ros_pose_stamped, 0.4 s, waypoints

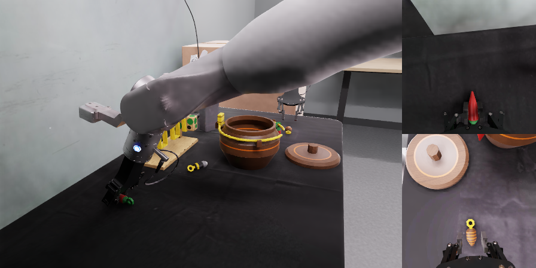R 418 -263 62, -8 42 -91, 99 13 -2, 33. L 673 301 15, 50 -2 -87, -4 -100 0, 16. Camera 275 695 364, 42 -83 -37, -90 -44 -2
right_pose: {position: {x: 0.4180, y: -0.2634, z: 0.0621}, orientation: {x: -0.644, y: -0.734, z: -0.135, w: 0.170}}
right_gripper: {position: 0.0333}
left_pose: {position: {x: 0.6728, y: 0.3008, z: 0.0149}, orientation: {x: 0.966, y: -0.021, z: 0.257, w: 0.007}}
left_gripper: {position: 0.0165}

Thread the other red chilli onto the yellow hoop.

right_pose: {position: {x: 0.4192, y: -0.2762, z: 0.0602}, orientation: {x: -0.632, y: -0.755, z: -0.115, w: 0.133}}
right_gripper: {position: 0.0344}
left_pose: {position: {x: 0.6727, y: 0.3006, z: 0.0148}, orientation: {x: 0.966, y: -0.021, z: 0.257, w: 0.006}}
left_gripper: {position: 0.0000}
